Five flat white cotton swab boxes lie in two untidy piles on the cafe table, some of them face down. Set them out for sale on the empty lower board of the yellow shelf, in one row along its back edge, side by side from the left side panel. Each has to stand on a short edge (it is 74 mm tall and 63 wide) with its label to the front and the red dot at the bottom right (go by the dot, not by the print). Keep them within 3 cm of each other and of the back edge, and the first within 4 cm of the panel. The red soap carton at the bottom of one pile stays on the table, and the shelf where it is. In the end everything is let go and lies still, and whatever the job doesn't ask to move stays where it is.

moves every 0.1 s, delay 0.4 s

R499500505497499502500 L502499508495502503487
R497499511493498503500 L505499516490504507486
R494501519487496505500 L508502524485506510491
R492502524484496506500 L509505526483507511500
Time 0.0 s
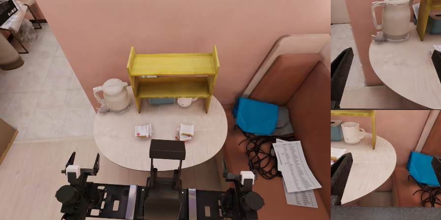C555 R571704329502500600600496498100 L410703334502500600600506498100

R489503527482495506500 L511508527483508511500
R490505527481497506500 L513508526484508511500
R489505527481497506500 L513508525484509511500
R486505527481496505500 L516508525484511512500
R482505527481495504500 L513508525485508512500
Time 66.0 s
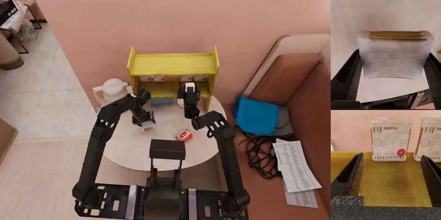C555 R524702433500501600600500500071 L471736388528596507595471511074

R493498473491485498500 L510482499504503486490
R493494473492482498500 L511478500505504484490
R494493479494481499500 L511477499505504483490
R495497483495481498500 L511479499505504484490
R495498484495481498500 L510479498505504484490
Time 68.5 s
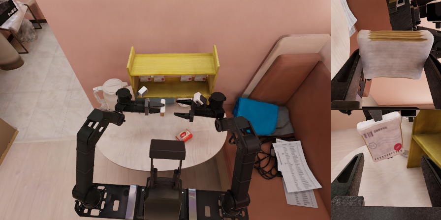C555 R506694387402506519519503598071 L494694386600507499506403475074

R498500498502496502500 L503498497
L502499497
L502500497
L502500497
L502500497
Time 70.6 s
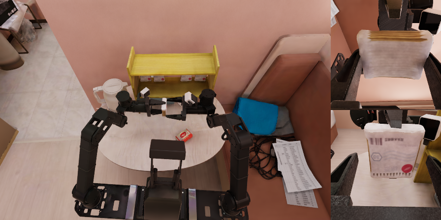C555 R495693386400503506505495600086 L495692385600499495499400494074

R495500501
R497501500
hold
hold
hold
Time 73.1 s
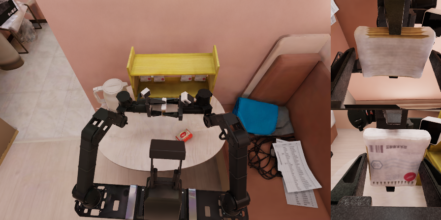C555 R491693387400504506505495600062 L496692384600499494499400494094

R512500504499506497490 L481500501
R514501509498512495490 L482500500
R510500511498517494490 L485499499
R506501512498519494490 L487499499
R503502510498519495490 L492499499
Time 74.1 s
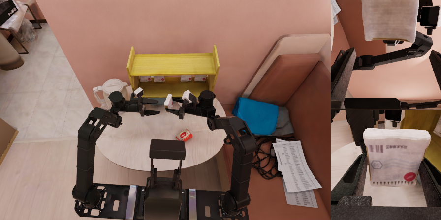C555 R497694394408514537537498593062 L487692386600499495499400494094

R502501510501519499490
R501500510501519500490
R501501510502519500490
R501501511502519500490
R500504511503519501490
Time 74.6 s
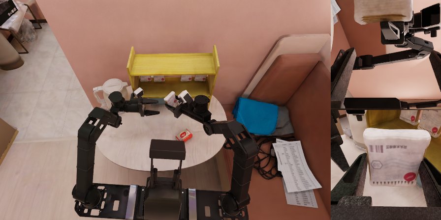C555 R500696401428520567568498574062 L487692386600499495499400494094

R500504511503519502490
R500503511504519503490
R500502512505519503490
R498501507504511502490
R498501506503508502490
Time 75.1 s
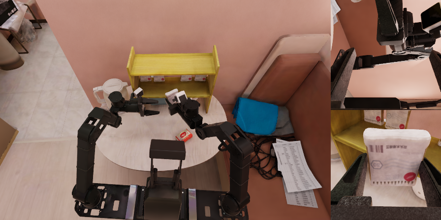C555 R502697407457517589589496544062 L487692385600499495499400494094

R501499507504511502490
R500499508505512502490
R498501504503506501490
R499501505503506501490
R501499506505509502490
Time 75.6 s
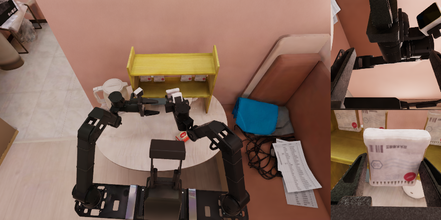C555 R504698411481510598598497520062 L487692385600499495499400494094

R500500507505510502490
R499503505503507501490
R498500502502503501490
R498498500
R499498500
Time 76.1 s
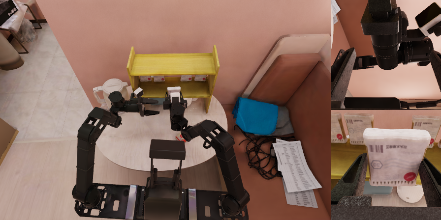C555 R505698414497503600600499503062 L487692385600499495499400494094

hold
hold
hold
hold
hold
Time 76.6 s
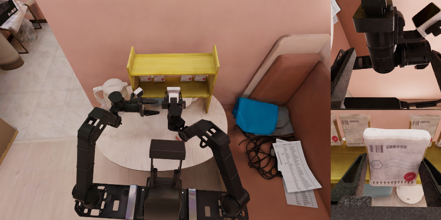C555 R504699415501501600600500499062 L487692385600499495499400494094

hold
R500502515
R499504529500499499490
R501507538
R501508539
R500506539
R500504533
R500503531
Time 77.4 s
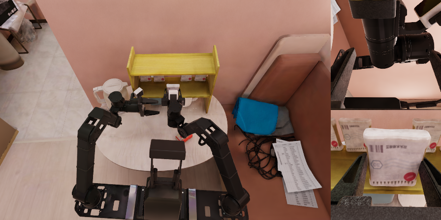C555 R504698422500500600600500500062 L487692385600499495499400494094

R499501528
R500501526
R501501517
R500501513
R499501512
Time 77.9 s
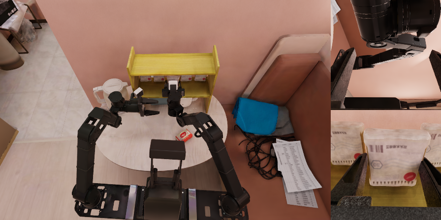C555 R504701438500501600600499500062 L487692385600499495499400494094

R500502512
R501502511
R500502510
R500501506
R500504504
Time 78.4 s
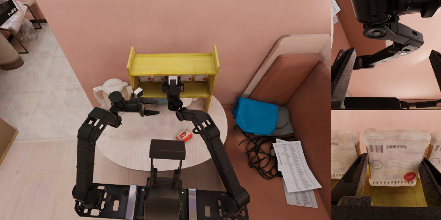C555 R504701446500500600600499500062 L487692385600499495499400494094

R500506504
R500509505
R501507504
R501504502
hold
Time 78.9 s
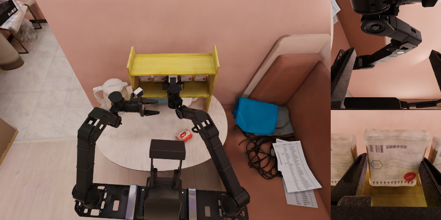C555 R504701449500500600600499500062 L487692385600499495499400494094

hold
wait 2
R500501500500500499514
R500501500500500499509
R500501500499500500508
hold
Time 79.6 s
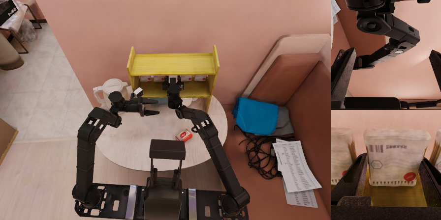C555 R504703450500500600600499500062 L487692385600499495499400494094

hold
hold
R501498497
R501497493
R500498487
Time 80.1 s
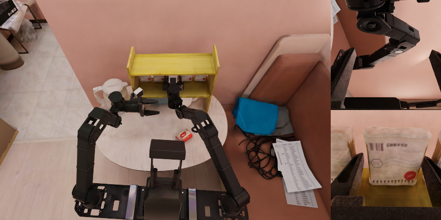C555 R504703450500501600600499500071 L487692385600499495499400494094

R500497484
R499497476
R500498469
R499497467
R499499468
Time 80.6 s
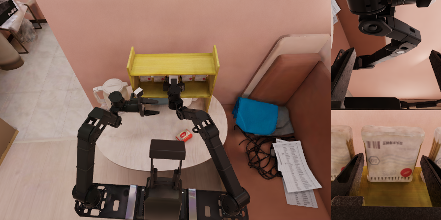C555 R505703447500501600600499500071 L487692385600499495499400494094

R500497466
R501495462
R500492461
R500494474
R500495478
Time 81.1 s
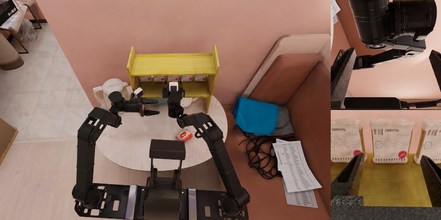C555 R505702434500501600600500500071 L487692385600499495499400494094

R501495478
R500494477
R499494482
R500495486
R500496488
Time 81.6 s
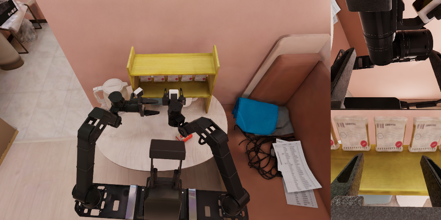C555 R505699420501501600600499500071 L487692385600499495499400494094

R500496489
R500497491
R500497491
R500498493
R500497493
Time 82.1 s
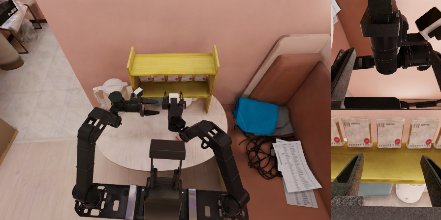C555 R505697413500501600600499500071 L487692385600499495499400494094

R500498493
R499498494
R499498497
R500499498
hold
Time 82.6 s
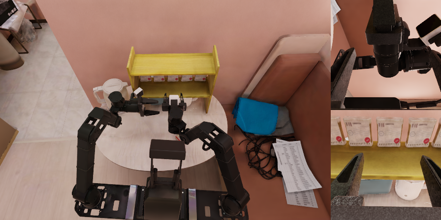C555 R505696410500501600600499500071 L487692385600499495499400494094

hold
hold
hold
hold
hold
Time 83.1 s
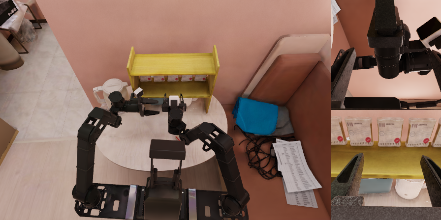C555 R504696409500501600600499500071 L487692385600499495499400494094

hold
hold
hold
hold
hold
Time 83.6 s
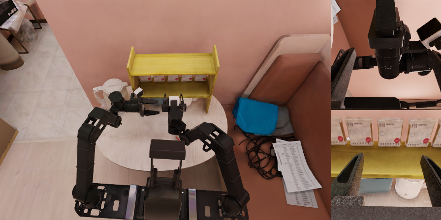C555 R504695409500501600600499500071 L487692385600499495499400494094

hold
hold
hold
hold
hold
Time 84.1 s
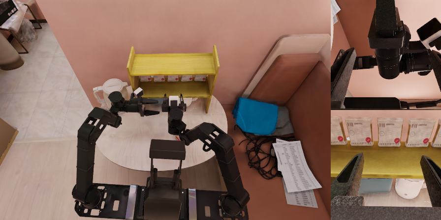C555 R504695409500501600600499500071 L487692385600499495499400494094

done
